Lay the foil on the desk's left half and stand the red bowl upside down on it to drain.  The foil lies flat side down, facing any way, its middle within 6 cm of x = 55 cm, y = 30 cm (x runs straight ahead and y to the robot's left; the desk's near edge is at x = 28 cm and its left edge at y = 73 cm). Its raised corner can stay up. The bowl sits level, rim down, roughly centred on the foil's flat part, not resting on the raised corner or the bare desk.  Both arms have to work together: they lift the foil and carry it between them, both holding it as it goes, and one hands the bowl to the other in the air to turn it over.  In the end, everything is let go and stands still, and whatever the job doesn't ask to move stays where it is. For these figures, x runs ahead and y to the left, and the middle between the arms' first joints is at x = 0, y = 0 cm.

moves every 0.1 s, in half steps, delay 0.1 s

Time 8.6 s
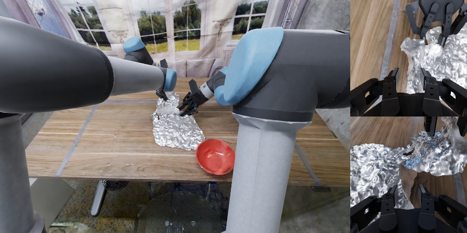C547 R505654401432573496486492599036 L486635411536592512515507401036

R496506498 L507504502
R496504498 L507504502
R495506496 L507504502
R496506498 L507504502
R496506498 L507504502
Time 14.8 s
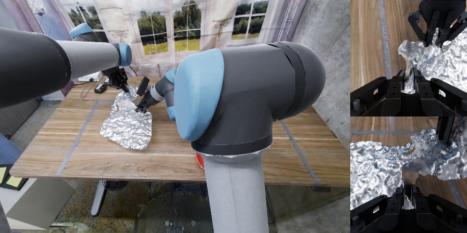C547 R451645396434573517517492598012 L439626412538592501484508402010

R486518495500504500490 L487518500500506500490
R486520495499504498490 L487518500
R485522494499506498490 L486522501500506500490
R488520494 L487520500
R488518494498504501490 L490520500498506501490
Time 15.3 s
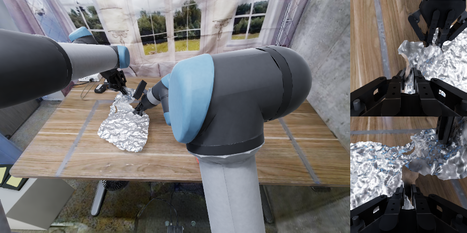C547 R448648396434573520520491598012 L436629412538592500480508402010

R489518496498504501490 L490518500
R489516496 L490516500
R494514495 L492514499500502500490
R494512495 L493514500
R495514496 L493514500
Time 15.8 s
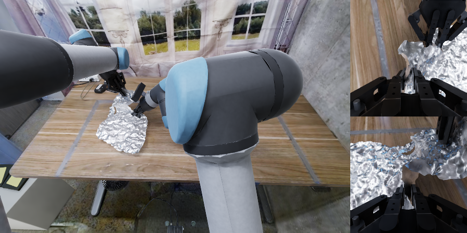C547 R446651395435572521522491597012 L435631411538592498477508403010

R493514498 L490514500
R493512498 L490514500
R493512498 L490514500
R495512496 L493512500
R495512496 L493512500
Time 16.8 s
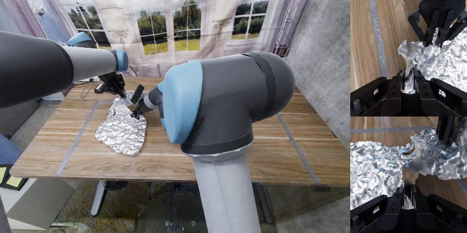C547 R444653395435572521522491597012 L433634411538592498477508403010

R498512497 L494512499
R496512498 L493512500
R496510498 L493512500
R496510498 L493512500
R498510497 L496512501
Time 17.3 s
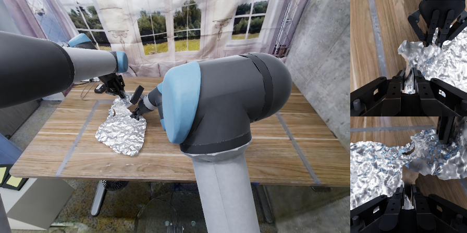C547 R444654395434573521522491597012 L433635411538592498477508403010

R498510497 L496510501
R498508497 L496508501
R498508497 L494508499
R498506497 L496508501
R498506497 L496506501
R498506497 L496506501
R498506497 L496506501
R498506497 L496506501
R499504498 L497506500
R499504498499502498538 L497504500500500500540
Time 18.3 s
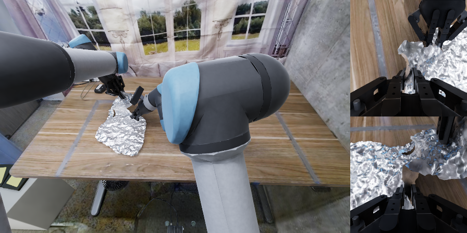C547 R444655395435573521522491597012 L433636411538592498477508403010

R500504497499502498538 L496504501500500500540
R500504497499500498538 L496504501500500500540
R500500497498500501527 L497504500498500501530
R508490497500500500515 L496496498498500501519
R516482498 L494490499498500501507
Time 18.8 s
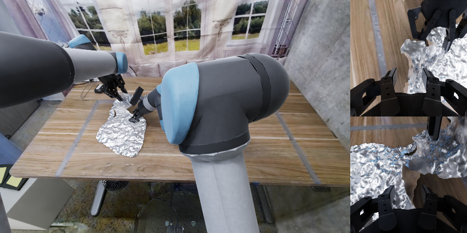C547 R444655394435573521523493597049 L432636412538592498477508403050

R531466494 L492478499
R538454491 L487470500
R550436487 L483458500
R558428484 L480452500
R560426483 L480446500
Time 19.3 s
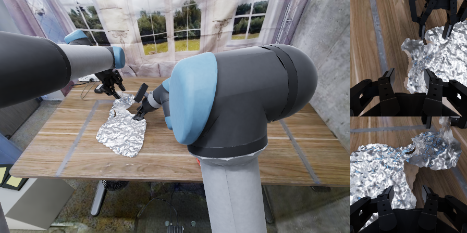C547 R453646392435573521523493597049 L429629412538593498477507403050

R555430484 L479444498
R534454492 L484462499
R516474498 L492482499
R501492502 L499496498
R501492502 L499496498
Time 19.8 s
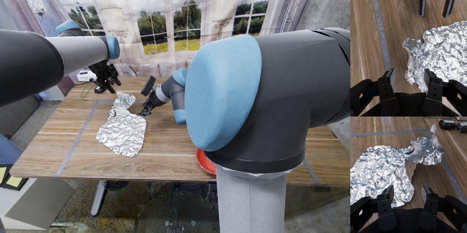C547 R459638389435573521523493597049 L427623412538593498477507403050

R501492502 L499496498
R501492502 L499496498
R501494502
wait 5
R515502504497502500500
R554506509492510496500
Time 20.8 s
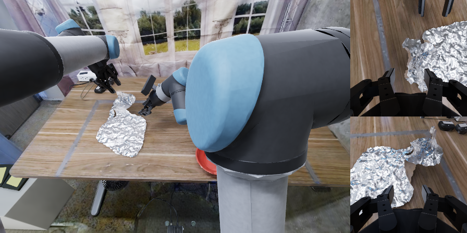C547 R460637390435573521523492597049 L427623412538593498477507403050

R612514513481522492500
R667520510470532487500
R710526497461540484500
R737526472455546484500
R750526443450550483500
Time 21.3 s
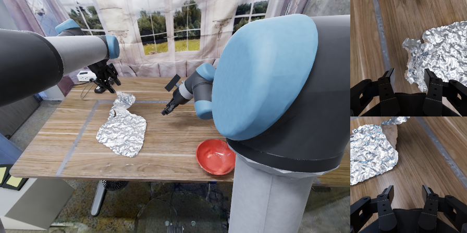C547 R498642390448584517547511588049 L426623412538593498477507403050

R746522411446552485500
R730518383444550489500
R702512363445548494500
R668508354448544497500
R630502357453538500500
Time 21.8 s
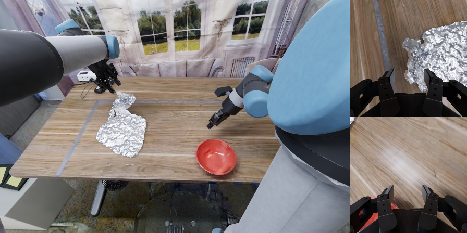C547 R549645364458591496577538552049 L426623412538593498477507403050

R595498374461530502500
R563496400471524504500
R535498436482514503500
R514500472491506502500
R502502493
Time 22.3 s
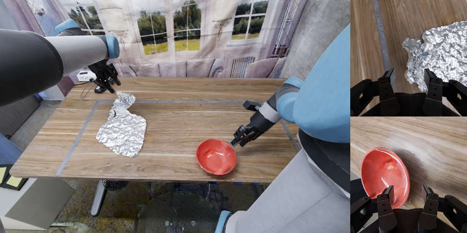C547 R563645344455588484583548530049 L426623412538593498477507403050

hold
hold
hold
R496512498
R493520498
R493518498
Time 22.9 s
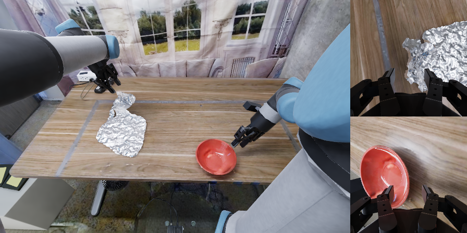C547 R563646344455588484583548529049 L426623412538593498477507403050

R492518499
R490520497
R490522497
R490518497500500500483
R490516497500500500483
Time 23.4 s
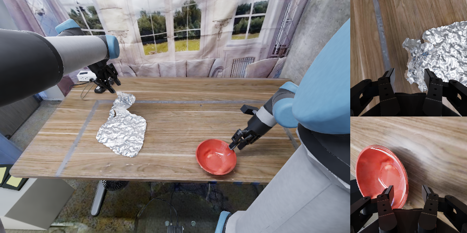C547 R561650343455588484583547529049 L426623412538593498477507403050

R490516497500500500483
R492516496
R493516498
R493514498
R493512498
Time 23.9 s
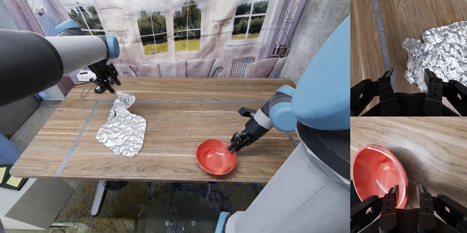C547 R560653343456588485583547530032 L426623412538593498477507403050

R493510498
R493510498
R493510498
R495510496
R495508496
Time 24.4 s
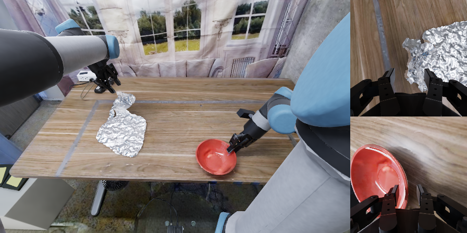C547 R559654343456588485583547530032 L426623412538593498477507403050

R496508498
R494508499
R496508498
R495508496
R495508496
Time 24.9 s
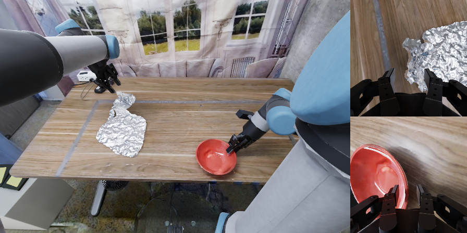C547 R559655343455588485583547530032 L426623412538593498477507403050

R494508499
R496508498
R496508498
R496508498
R496506498
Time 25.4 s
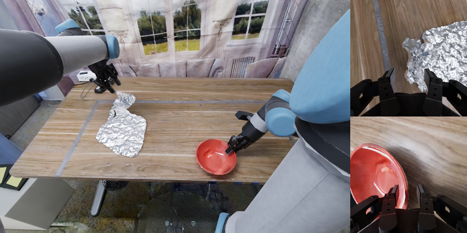C547 R558656342455588485583547530032 L426623412538593498477507403050

R496504498
R497504500
hold
hold
hold
hold
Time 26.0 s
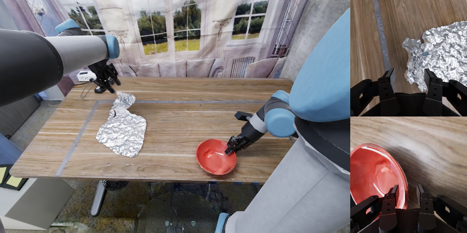C547 R558657342455588484583547529032 L426623412538593498477507403050

R500500500498500501468
R500500500500500500468
R500500500500500500469
R500500500500500500484
R500500500500500500494
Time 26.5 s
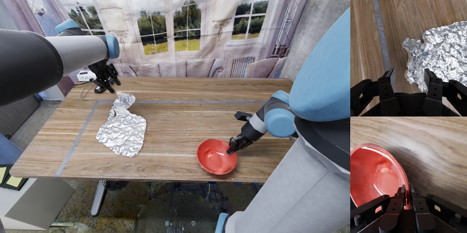C547 R558657342455588484583548529006 L426623412538593498477507403050

R502500499500500500494
R502500499500500500494
hold
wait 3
R495488504
R489476508
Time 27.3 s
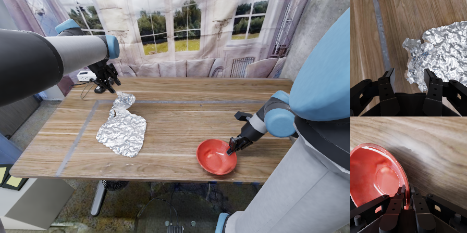C547 R558657342455588484583548529006 L426623412538593498477507403050

R473462520499502498494
R460456527498502497494
R442446539487506490494
R432442546478510484494
R418434554470514477494
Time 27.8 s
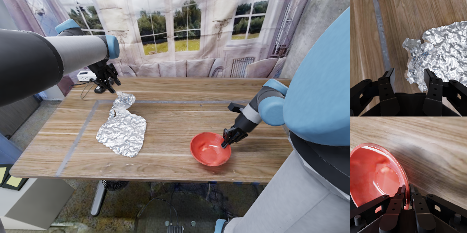C547 R548646349459589479586545523006 L426623412538593498477507403050

R415432556468514477494
R410430557466514475494
R413432558466514475494
R412434556466514475494
R412434556466514475494
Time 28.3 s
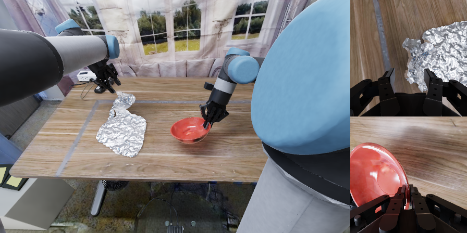C547 R528631361473587459595530502006 L426623412538593498477507403050

R420440550470514477494
R429446546474512479494
R444458535479510486494
R453466530483508488494
R474484515491504494494
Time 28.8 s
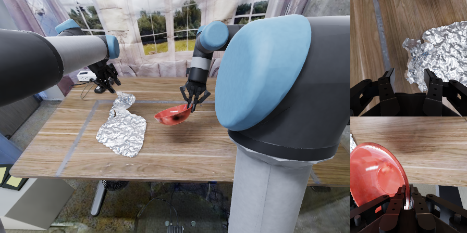C547 R513619371481581444598515488006 L426623412538593498477507403050

R488494507
hold
hold
hold
L516496488500504497500
L558484457502514489500
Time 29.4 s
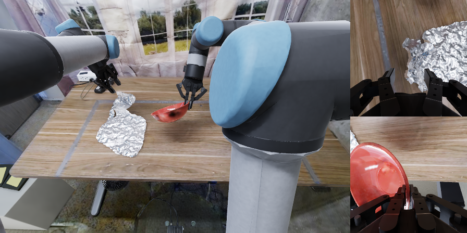C547 R512618372482580443598514488006 L427623411538593498477507403050

L610470413502526479500
L650460367502538469500
L665456336502544463500
L660458320506544461500
L639462326505540464500
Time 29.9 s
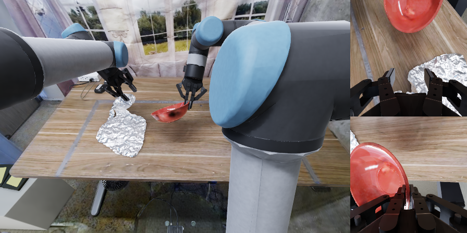C547 R512618372482580443598514488006 L457614382557581486454518413050

L607472352504532469500
L567484402503520480500
L529494456501510492500
L509500488
hold
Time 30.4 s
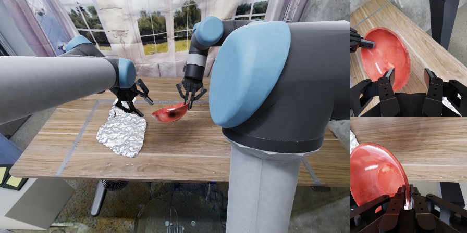C547 R512618372482580443598514488006 L471610361565573479444527421050

L503504498
L503504498
L503504498
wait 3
R494494502497500500494 L500502500500500500482
R487488502 L500500500500500500482
R482484503 L500500500500500500483
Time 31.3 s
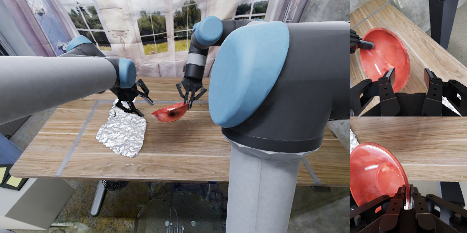C547 R511617372482579442598514488006 L472610361565573479444527422036

R487488502497502500494
R490488503
R490488503
R488486501
R488488501
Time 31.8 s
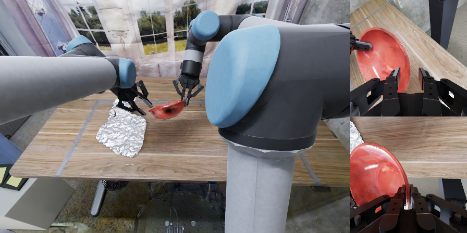C547 R508614373481579441598513487006 L472610361565573479444527422032

R491490502497500500494
R491492502
R496496501
R494494499
R496494501
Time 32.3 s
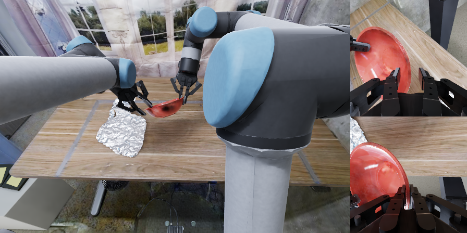C547 R506612373482578441598513487006 L472610361565573479444527422032

R494494502
R496496501
R496494501
R496494501
R496494501
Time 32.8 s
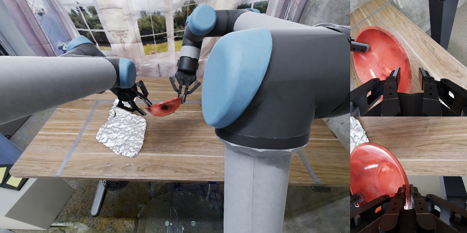C547 R505611374482578441598513487006 L472610361565573479444527422032

R497496500
R497496500
R497496500
R496496501
R496496501
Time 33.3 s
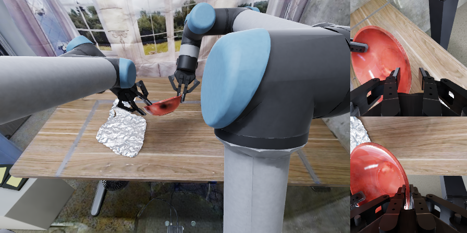C547 R504610374482578441598513487006 L472610361565573479444527422032

R496496501
R497496500
R497496500
L500500500500500500485
L500500500500500500485
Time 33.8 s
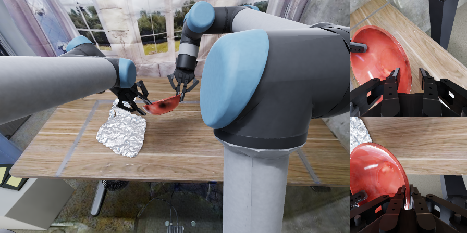C547 R503609374482578441598513487006 L472610361565573479444527422032

R500498500 L500500500500500500477
L500500500500500500490
L500500500500500500483
L500500500500500500491
L500500500500500500491
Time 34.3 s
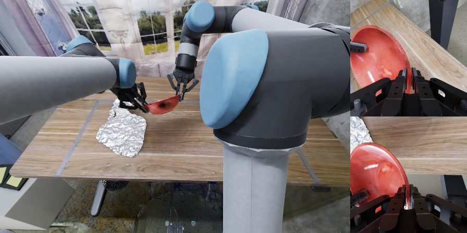C547 R503609374482578440598513487006 L472610361565573479444527422007

L500500500500500500493
L500500500500500500493
L500500500500500500493
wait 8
R500500500500502500540
R500500500500502500540
R498498501500500500540
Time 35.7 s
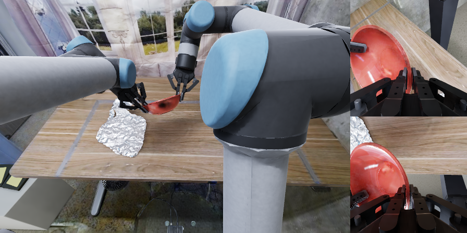C547 R503609374481578440598513486018 L472610361565573479444527422007

R501496502500500500532
R503488508500500500519
R505480514500500500507
R505480514
R507480512 L496502501492496499493
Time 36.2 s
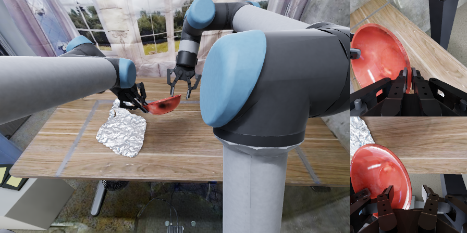C547 R504606376481578441598513486050 L472610361565573479444527422007

R510480510 L490504503484494499493
R512474513 L486504505479492498493
R514476512 L486502505482492499493
R514474509 L486502505482492499493
R515474506 L484502505482492499493
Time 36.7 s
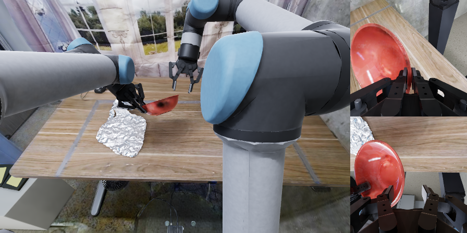C547 R506600378481578441598513486050 L469611361567569472449516416007

R516474505 L485502506480492500493
R518474504 L485502506482490499493
R514482502 L489502506486492498493
R513482500 L485502506482492499493
R514478499 L482502506476490498494
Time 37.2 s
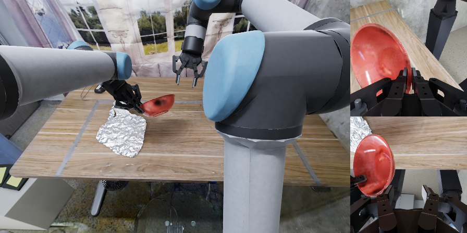C547 R509595379481578440598513486050 L467612362569564467454504412007

R519474498 L479504508474488499494
R512482499 L476506508469486498494
R504490499 L473506510463486498494
R500494500 L470506510458484497494
R502494499 L470506510459484498494
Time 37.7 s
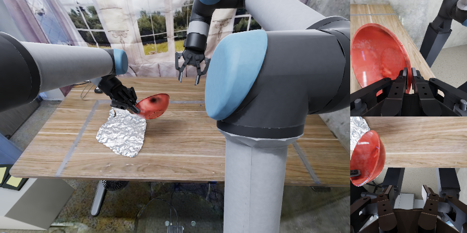C547 R511592379481578440598513486050 L462613364573554459462483409007

R502496499 L470506510459482498494
L468506511459482498494
L468506511460482497494
L470506513459484498494
L471508512459484498494
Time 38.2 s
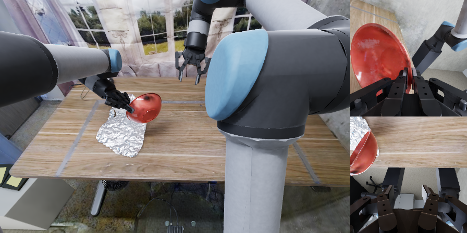C547 R511592379481578440598513486050 L455615366581536453474451417007

L471508512459482498494
L470508510460482497494
L468506511459482498494
L468506511459484498494
L468508511459484498494
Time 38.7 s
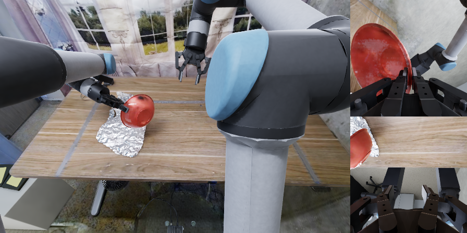C547 R511592379481578440598513486050 L449616368586521455482428433007

L468508511459482498494
L471508512460482497494
L479504508473488498494
L482506509476490498494
L480506507476490498494
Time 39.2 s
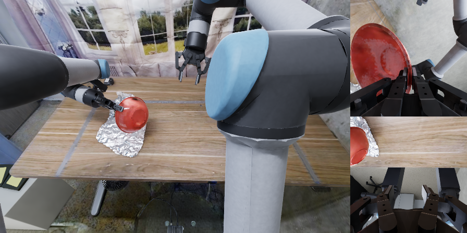C547 R512592379481578440598513486050 L443618370592507461487412455007

L479506508474490499494
L480506507476490498494
L482506506477490500494
L484508505477490500494
L485506504480492500494
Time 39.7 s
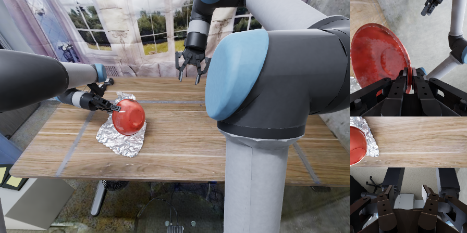C547 R512592379481578440598513486050 L440619371595499468490404472006

L486506505482492499494
L486506505484494499494
L488506504487494500494
L490506503487494500494
L490506503487494500494
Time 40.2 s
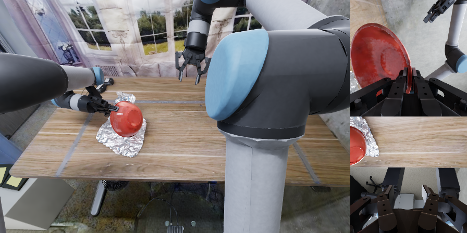C547 R512592379481578440598513486050 L437620372596495473490402484006

L490506503487496500494
L492506503492496499494
L492504503492496499494
L494504502493496500494
L493504500493496500494
